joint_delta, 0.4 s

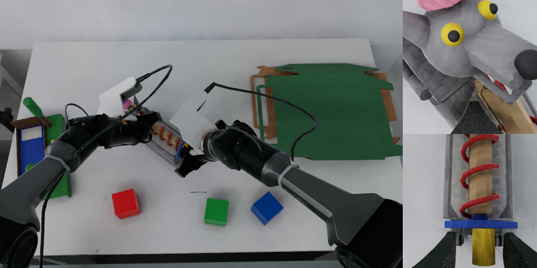R joints 45 105 -74 5 35 -11, 308 33 106, 31 40 -86, 79 -62 0, 36. L joints -18 96 -57 -25 28 -21, 365 141 77, 38 -29 -88, 30 -86 41, 0. Camera 4 -3 850, 42 1 -91, 0 -100 -1

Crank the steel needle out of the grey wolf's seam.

R500501500500500499464 L499516514504518497500
